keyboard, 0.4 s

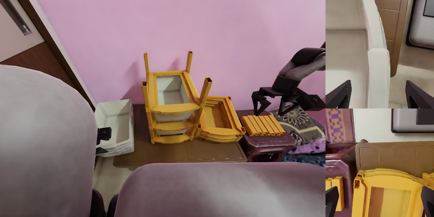R 395 328 286, -1 97 -26, -100 -1 0, 89. L -275 509 250, 40 90 19, 18 12 -98, 56. Base. Camera 721, -1 72 69, 100 1 0

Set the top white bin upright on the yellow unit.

R> x1 L> a1 f7 s1
